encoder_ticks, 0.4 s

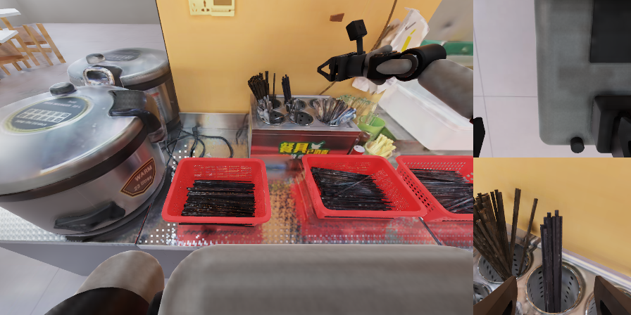R joints -44 56 -24 -97 63 28 -11, 689 -241 399, 84 42 -34, 46 -89 4, 50. L joints 55 19 1 -106 1 42 0, 99 193 -263, 10 0 -100, -1 -100 0, 89. Torso joints 680. Base. Camera 64 59 609, 70 0 -71, 0 -100 0
1543,2683,1774,943,2765,2371,1918,50,2679,2267,2063,839,2058,2528,2045,89,680,0,0,2048

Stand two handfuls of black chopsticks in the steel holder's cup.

1546,2693,1787,927,2765,2393,1918,51,2679,2267,2063,839,2058,2528,2045,89,680,0,0,2048
